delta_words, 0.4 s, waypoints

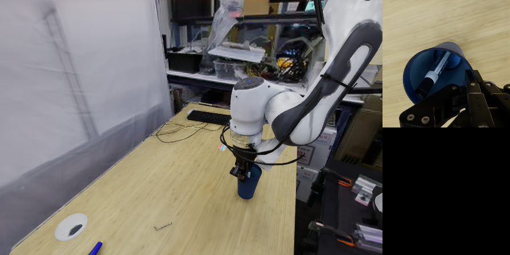R 167 487 470, 9 99 5, -68 10 -73, 3. Camera 599, -1 51 86, 100 2 0

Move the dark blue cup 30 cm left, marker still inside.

R left 4 down 3 near 1 tipaway 1 tipleft 1 close 3
